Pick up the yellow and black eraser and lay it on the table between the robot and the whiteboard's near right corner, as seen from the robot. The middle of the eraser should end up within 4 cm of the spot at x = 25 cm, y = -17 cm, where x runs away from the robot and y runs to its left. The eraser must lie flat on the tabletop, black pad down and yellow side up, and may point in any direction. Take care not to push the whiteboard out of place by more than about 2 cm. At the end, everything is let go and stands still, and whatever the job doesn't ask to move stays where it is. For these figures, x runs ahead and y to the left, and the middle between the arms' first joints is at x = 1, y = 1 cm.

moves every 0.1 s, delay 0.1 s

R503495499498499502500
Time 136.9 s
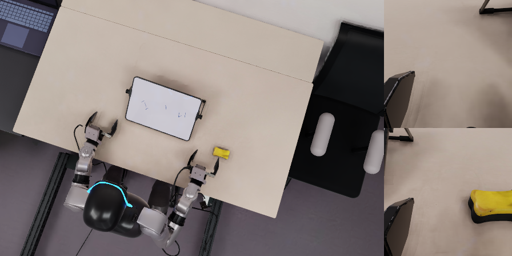C583 R514865268535525590593488467086e474848189 L408866310536525590592503462086e386853223

R506490498495499504500
R514488496492498508500
R518491495491498510500
R515496495493499508500
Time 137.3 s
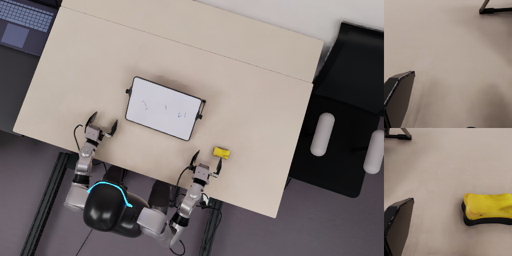C583 R517862268532532589595490469086e479847189 L408866310536525590592503462086e386853223

R513499495493499507500
R513500495494499506500
R514500496494499506500
R512503495495500506500
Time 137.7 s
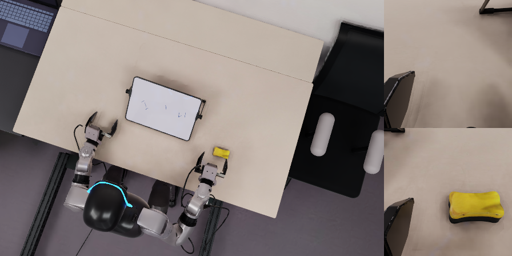C583 R521861266528542587596495472086e486845191 L408866310536525590592503462086e386853223

R510501496496500504500
R510501497497500504500
R510501498497500504500
R510502497497500504500
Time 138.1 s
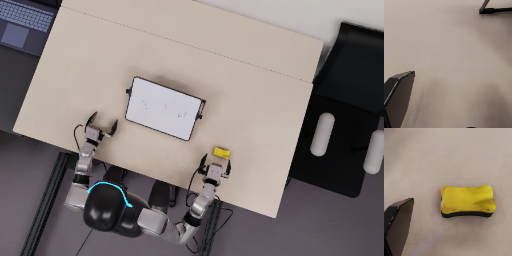C583 R524862265524548584596498474086e489844192 L408866310536525590592503462086e386853223

R509502497497500503500
R507500498
R505498499
R503497500
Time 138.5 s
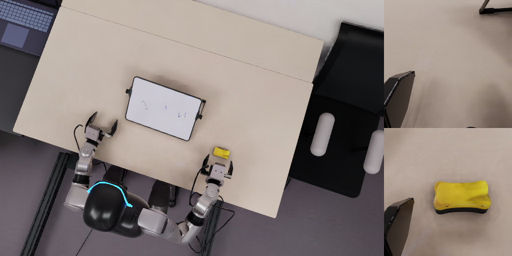C583 R526863264522551583597500474086e491842193 L408866310536525590592503462086e386853223

R503497500
R504497500
R503496501
R503497500
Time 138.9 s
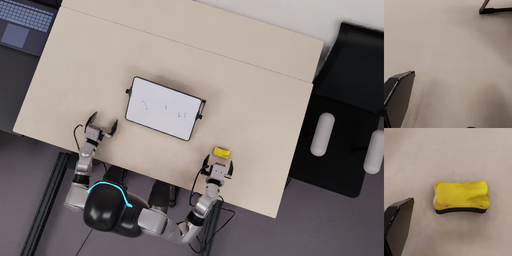C583 R526863264522551583597500474086e492842193 L408867310536525590592503462086e386853223

R502499500
hold
hold
R502506508
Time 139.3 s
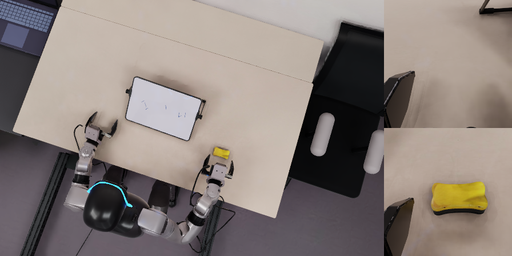C583 R527863264522551583596501474086e492842193 L408867310536525590592503462086e386853223

R503513515
R503513512
R502516509
R502516510
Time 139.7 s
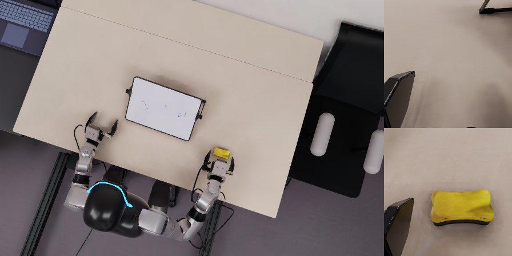C583 R527865268522551583597501474086e492843196 L408867310536525590592503462086e386853223

R502515511499499500500
R501511507
R500510505
R500509505
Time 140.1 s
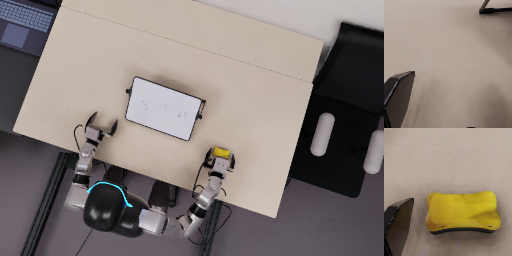C583 R529870271522551583597501474086e493844199 L408867310536525590592503462086e386853223

R500509505
R499509505
R499508505
R499509505
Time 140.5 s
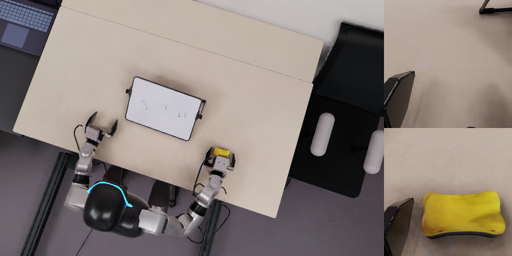C583 R529872272522551583597501474086e493844200 L408867310536525590592503462086e386853223

R499507504
R498504503
R498502502
R497501502
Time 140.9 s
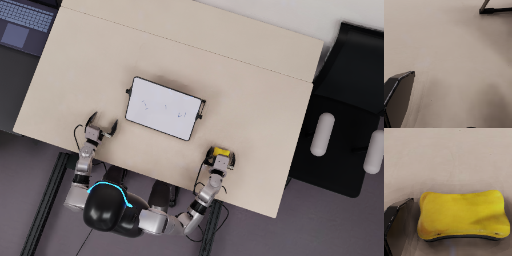C583 R529874273522552583596501474086e492844201 L408867310536525590592503462086e386853223

R498501502
R498500502
R498500502
hold
hold
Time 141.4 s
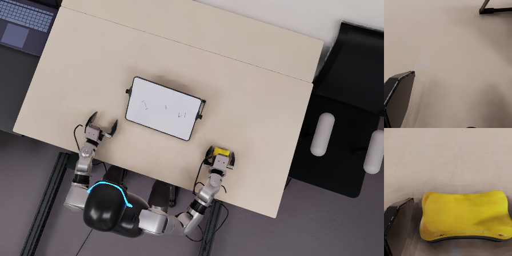C583 R529875273522552583597501474086e492844201 L408867310536525590592503462086e386853223

hold
hold
R500499500501500500464
R500500500500500500464
R500500500500500500478
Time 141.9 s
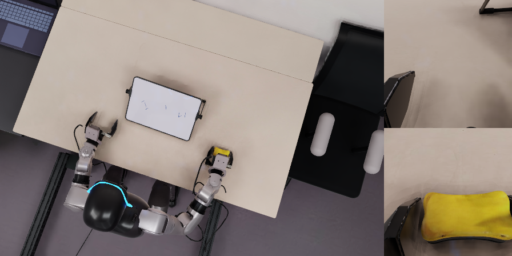C583 R529875274521551583597501475069e492845202 L408867310536525590592503462086e386853223

R500500499500500500485
R500500500500500500486
R500500500500500500486
R500496500
R500492500
R498486499
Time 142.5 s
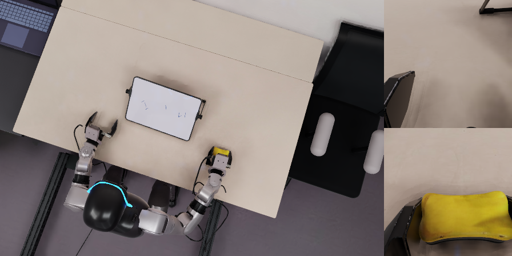C583 R528874274521552583597501475065e492845202 L408867310536525590592503462086e386853223

R497482499
R496484498
R496488497
R497493497
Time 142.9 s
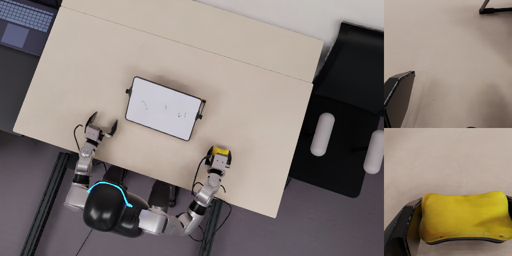C583 R527869274521551583597501475065e493844201 L408867310536525590592503462086e386853223

R499497498
hold
hold
hold
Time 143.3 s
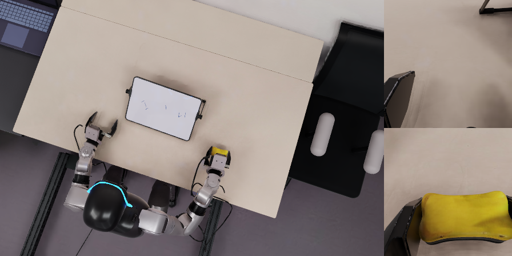C583 R527868273521551583597501475065e493844201 L408867310536525590592503462086e386853223

hold
hold
R490497497500498500490
R479495496500495500490
R467494495500492500490
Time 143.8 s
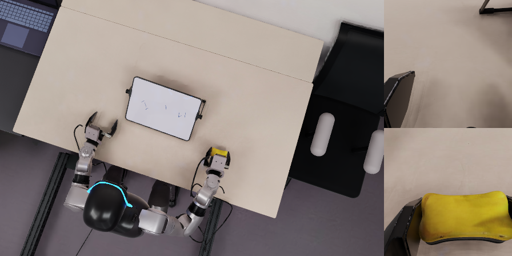C583 R525867272520552583597501476065e492844199 L408867310536525590592503462086e386853223

R461494494501491500490
R465496496501492501490
R464499496501492500490
R461502495500492500490
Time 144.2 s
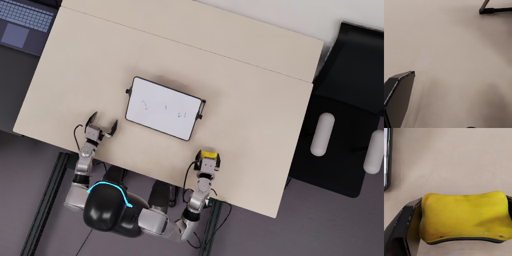C583 R514866270513551585599500485065e489845194 L408867310536525590592503462086e386853223

R465503495500493500490
R470506497500493500490
R475510496500494500490
R476511497501494500490
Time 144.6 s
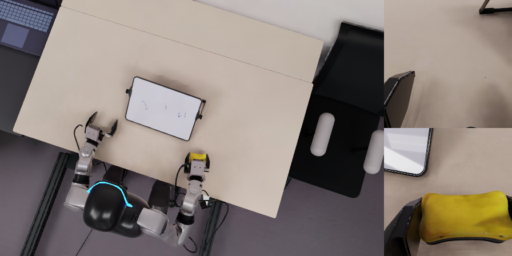C583 R503867268505552585600501493065e485845191 L408867310536525590592503462086e386853223

R480509498501495500490
R484506499501496500490
R488507499
R491508500
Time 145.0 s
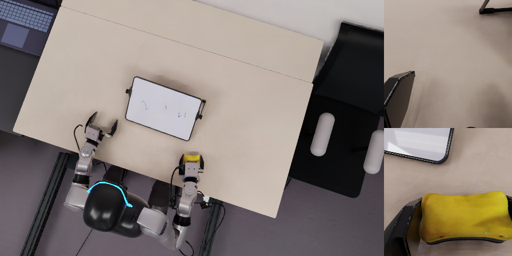C583 R497870267501551586600501498065e483845188 L408867310536525590592503462086e386853223

R494510500
R495512499
R495511498
R494511498
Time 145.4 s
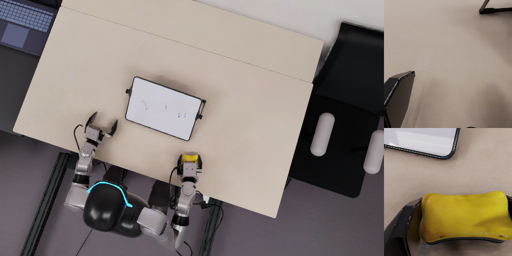C583 R496873267501551586600500499065e482845187 L408867310536525590592503462086e386853223

R496508499
R496506499
R497504499
R497503499
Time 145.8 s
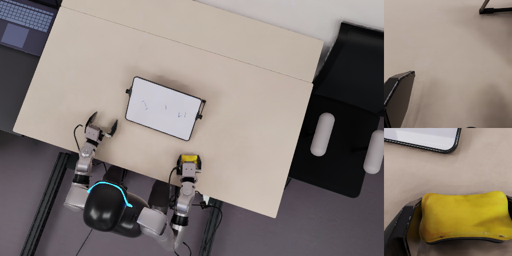C583 R495874267501551586600500499065e481845187 L408867310536525590592503462086e386853223

R497503499
R497503499
R498502499
R499502499
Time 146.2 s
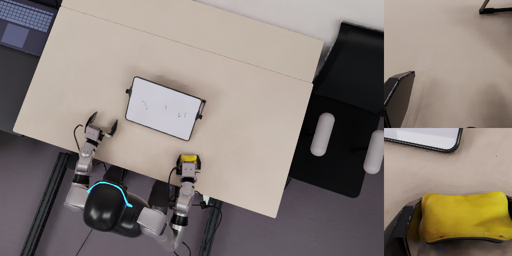C583 R494875267501551586600500499065e481845187 L408867310536525590592503462086e386853223

hold
hold
hold
R500500500500500500522
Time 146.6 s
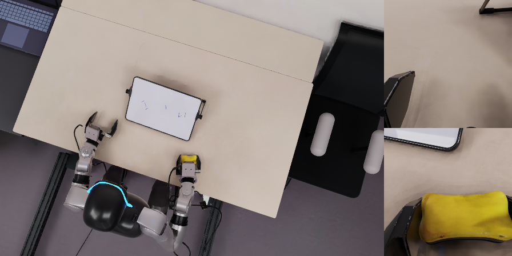C583 R494875267501551586600501499065e480845187 L408867310536525590592503462086e386853223

R500500500500500500522
R500493499500500500515
R500486498
R500475496505500500500
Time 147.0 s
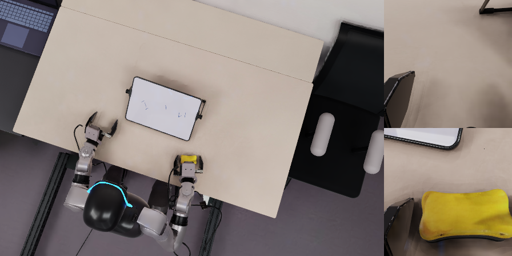C583 R494874266501551586600501499086e480845186 L408867310536525590592503462086e386853223

R500469493509500500500
R500467490511500500500
R499465490513500500500
R499474495510499499500
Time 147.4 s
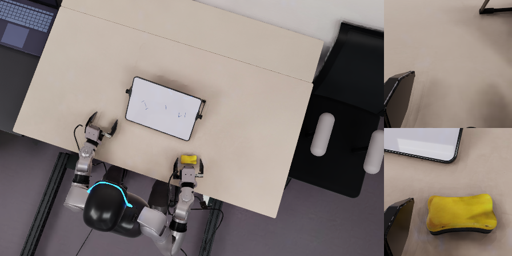C583 R495866263502545589600501498086e479843182 L408867310536525590592503462086e386853223

R500485500506499499500
R500493502
R500496501
R499496501
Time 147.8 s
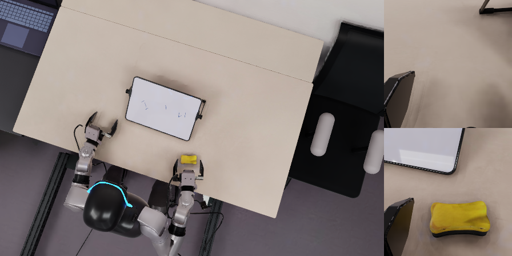C583 R495862262502540592600500498086e477842179 L408867310536525590592503462086e386853223

R499496501
R499498501
hold
hold
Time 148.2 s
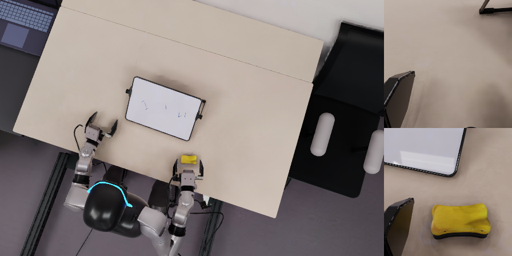C583 R494861262501539592600500499086e477842179 L408867310536525590592503462086e386853223

hold
hold
hold
hold
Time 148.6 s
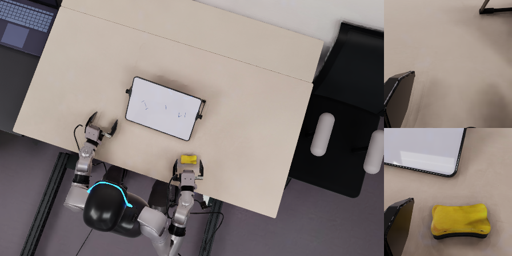C583 R494861262501539592600500499086e477842179 L408867310536525590592503462086e386853223

hold
hold
hold
hold
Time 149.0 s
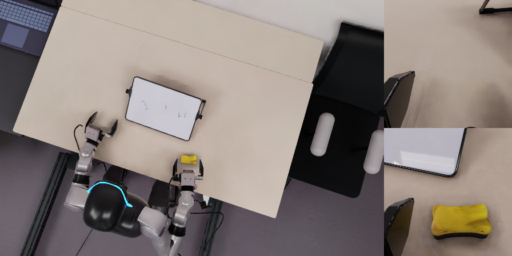C583 R494861262501539592600500499086e477842179 L408867310536525590592503462086e386853223

hold
hold
hold
hold
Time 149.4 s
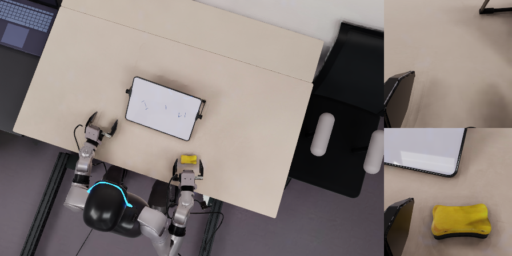C583 R494861262501539592600500499086e477842179 L408867310536525590592503462086e386853223

done
